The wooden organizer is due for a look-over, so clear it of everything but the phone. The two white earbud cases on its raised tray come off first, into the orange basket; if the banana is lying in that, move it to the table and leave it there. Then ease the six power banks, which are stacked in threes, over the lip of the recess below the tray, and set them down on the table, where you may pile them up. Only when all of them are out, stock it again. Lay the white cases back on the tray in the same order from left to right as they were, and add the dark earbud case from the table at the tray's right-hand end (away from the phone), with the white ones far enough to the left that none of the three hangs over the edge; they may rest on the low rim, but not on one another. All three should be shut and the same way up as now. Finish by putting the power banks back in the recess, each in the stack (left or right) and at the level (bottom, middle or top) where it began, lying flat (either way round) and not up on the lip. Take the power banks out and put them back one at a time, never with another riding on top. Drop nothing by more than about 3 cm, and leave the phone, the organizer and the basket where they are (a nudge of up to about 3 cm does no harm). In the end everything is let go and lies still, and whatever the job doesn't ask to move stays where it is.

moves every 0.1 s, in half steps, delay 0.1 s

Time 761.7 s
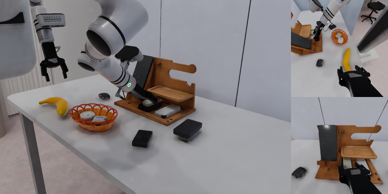C521 R503581458546564561580499440056e486508361 L413564471526591467421500438061e349488470

R507500508
R507504506
R503504505500500500472
R497500503502500500472
R497498503502500500483
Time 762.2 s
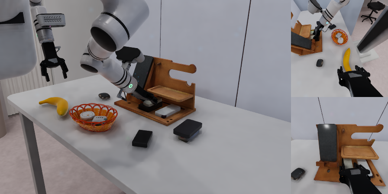C521 R504582459546564561580499440042e487506364 L413564471526591467421500438061e349488470

R498500502500500500490
R497500503500500500490
R497498503500500500490
hold
hold
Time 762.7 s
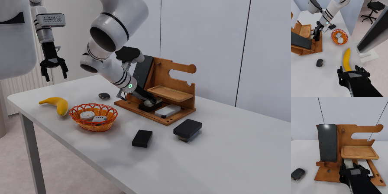C521 R504582459546564561580499440039e486506364 L413564471526591467421500438061e349488470

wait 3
R498496498
R498492498
R486490481
R475488462
R464488449
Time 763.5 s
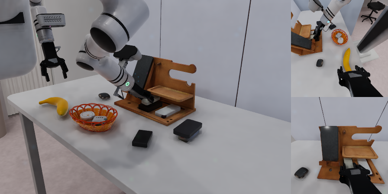C521 R501580457546564562580500441039e487507362 L413564471526591467421500438061e349488470

R463486445
R479494463
R499494455500494500490
R509490437500486500490
R520494435498488498490
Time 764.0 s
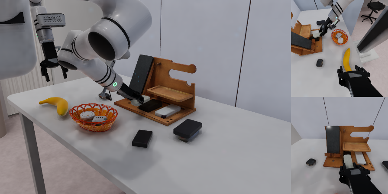C521 R492577446542564564583501444039e488508353 L413564471526591467421500438061e349488470

R522494433499486496490
R511494431498482498490
R517498428498484498490e515480399
R519498428498486498490e503478390
R511504419498484502490
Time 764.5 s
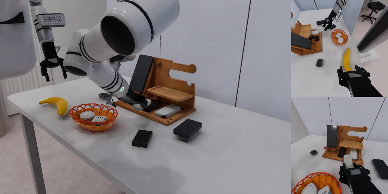C521 R495575429532564570591500458039e497501330 L413564471526591467421500438061e349488470

R510504424498484500490
R516508426498484498490e492462412
R510512424498482498490e477464407
R507518422496484499490
R505520427496484499490
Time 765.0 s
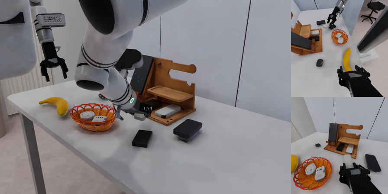C521 R496575414522563574596500471039e495494311 L413564471526591467421500438061e349488470

R507516440497486497490
R502520443496488499490
R497516456498490500490e427508450
R495516464496492499490
R482522478497496503490
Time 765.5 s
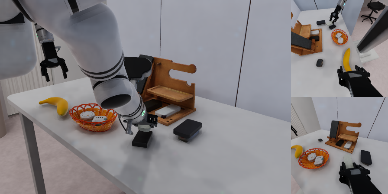C521 R498578402515564576598499481039e484491298 L413564471526591467421500438061e349488470

R494520491e442526492
R499516494e393550495
R487518493503500507490
R470520498503504515490e464518507
R489510502
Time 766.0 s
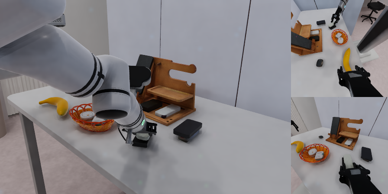C521 R498582399513564575599499484039e468498297 L413564471526591467421500438061e349488470

R500508498
R500510500
R498508500502500500516
R496502501502500502516
R494502501499502504512e502498498
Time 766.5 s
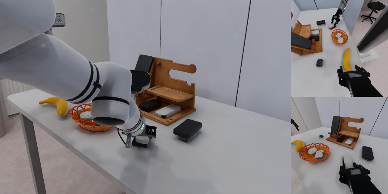C521 R498584399514564576599499483046e465500298 L413564471526591467421500438061e349488470

R496502499
R499502496
R499502496
R499502496
hold
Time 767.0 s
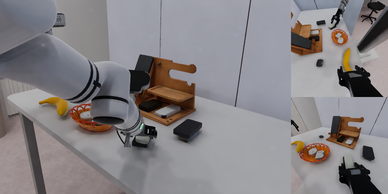C521 R497584400513564575599500483053e465500298 L413564471526591467421500438061e349488470

hold
hold
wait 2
R496484481
R492466459
R509460477498508502500
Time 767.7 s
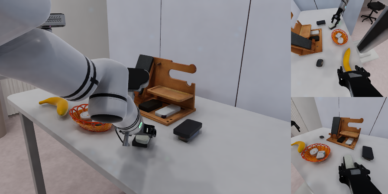C521 R496580396513564576599500483053e464499296 L413564471526591467421500438061e349488470

R512464509497512503500
R530468515496506491500
R538480531491512492508e389568542
R523498548490520500508e379592578
R514494566495520503506
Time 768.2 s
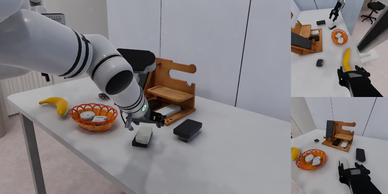C521 R503575401523568570595500469060e459501300 L413564471526591467421500438061e349488470

R523488572497520503500
R527486575497520503500
R525484577497518503500
R522484578497518503500e502534595
R522486578497520503500e537524573
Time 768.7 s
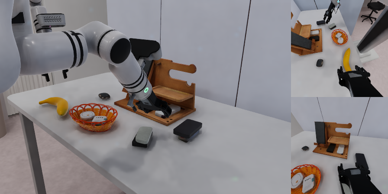C521 R510573415532572562588501453061e449515322 L413564471526591467421500438061e349488470

R523488576496518501500
R522492570497510503500
R506494546e531504537
R500496518
R497500503
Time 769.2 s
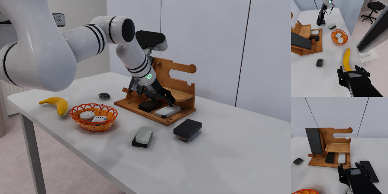C521 R514571430536574557583503444061e458518335 L413564471526591467421500438061e349488470

hold
hold
hold
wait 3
R500498490508496493500
R500494480517492487500
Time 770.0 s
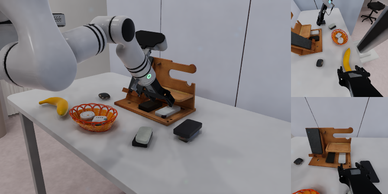C521 R513571430536573558583503444061e457518334 L413564471526591467421500438061e349488470

R504498464524492483500
R509498459527492477500e486472405
R510502463527498477500
R513502470529502478500
R510504492529508478500
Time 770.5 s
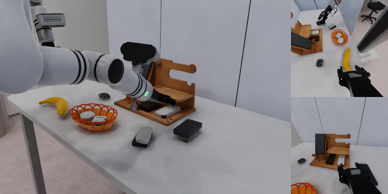C521 R514569425543549575587501450061e453514318 L413564471526591467421500438061e349488470

R514508503527514479500
R504508538516522493500
R504508558503526503500e489520569
R495500550504516509500
R499516533490514520500e528508522
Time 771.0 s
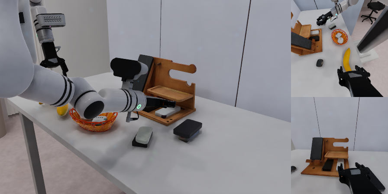C521 R516570430558534574580497440061e447516326 L413564471526591467421500438061e349488470

R498514520490510518500
R489512534482510527500e552506517
R481514541474508535500e597506527
R477522540467506540500e622502542
R462534535467498538500e616498541
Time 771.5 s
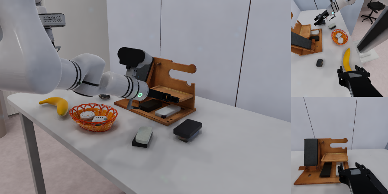C521 R521569435562546563572498430061e457517332 L413564471526591467421500438061e349488470

R452534535468492536500e608492552
R466520525474494527500e587488553
R490504516483500515500
R501500513488502510500
R498500510492500507500e543486528
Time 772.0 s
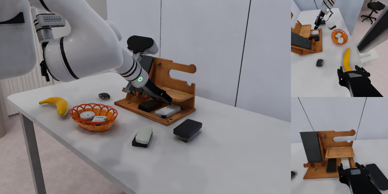C521 R515574440549569554573500432061e475516341 L413564471526591467421500438061e349488470

R494500509492500507500e547480528
R503500507489500506500
R502500509488500508500
R499502506492500507500
Re524486511
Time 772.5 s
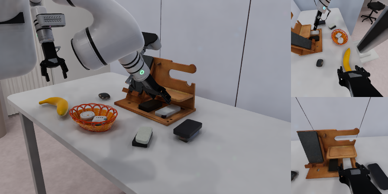C521 R513574443544576548573501432061e482512349 L413564471526591467421500438061e349488470

R503502497e522490505
R507500495
R505500495
R503502497
hold
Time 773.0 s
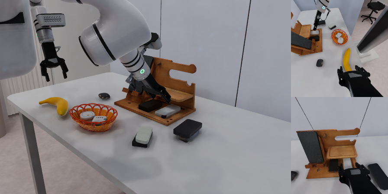C521 R513574443544577547573501432061e485511350 L413564471526591467421500438061e349488470

hold
hold
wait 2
R512518511
R522534521500502498500
R513522517
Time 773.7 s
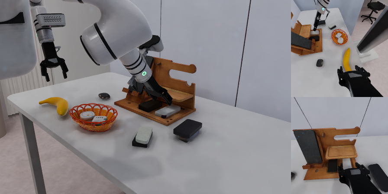C521 R516577444544577546573500431061e486510351 L413564471526591467421500438061e349488470

R504516521e513488523
R510520521500502500500e519484527
R519518516
R511514515
R503514513
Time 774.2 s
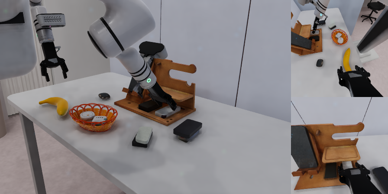C521 R520583447546576545571499430061e487508357 L413564471526591467421500438061e349488470

R503510513
R501508513e514488513
R500508510e516486514
R509504508
R509506506
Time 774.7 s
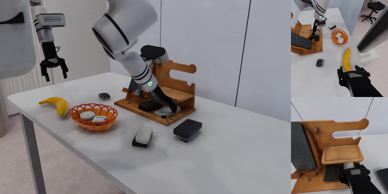C521 R521585449545577546571499430061e489506360 L413564471526591467421500438061e349488470

R503508507
R499504506502500502470
R495500505502498502470e505496503
R497498503500500500481
R500498502500500500486
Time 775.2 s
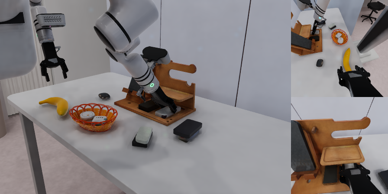C521 R521587450545577546572500430047e489506361 L413564471526591467421500438061e349488470

R500498502500500500486
R497498503500498500486
hold
hold
hold
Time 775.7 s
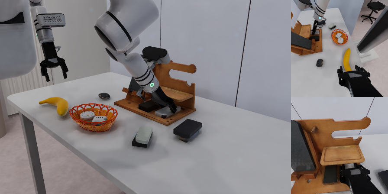C521 R521586450545577546572500430047e489506361 L413564471526591467421500438061e349488470

hold
R500490498
R498482498
R481484475
R465488454
R457494442
R460492440
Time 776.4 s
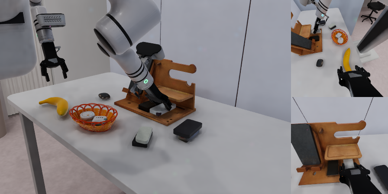C521 R515582446544577547572500431047e490507355 L413564471526591467421500438061e349488470

R469494454
R496486450500498500490
R517474440500494500490e536482438
R532472429498496498490e542472429
R547480434498494498490
